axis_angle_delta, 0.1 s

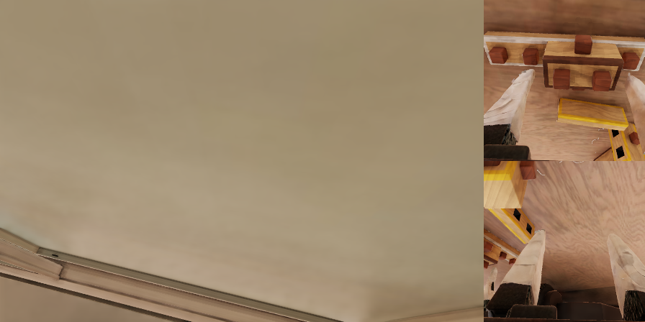R 112 -234 96, -27 11 -96, -43 -90 2, 50. L 75 -50 61, 0 -1 -100, 100 3 0, 71. Camera 521 97 952, -45 -9 -89, -19 98 0

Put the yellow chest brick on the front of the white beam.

right position: 4.2 3.6 0.6; rotation: -0.15 -0.90 0.41 6.2; gripper: 5.0
left position: 0.5 1.1 2.8; rotation: -0.78 -0.31 -0.54 0.4; gripper: 7.2
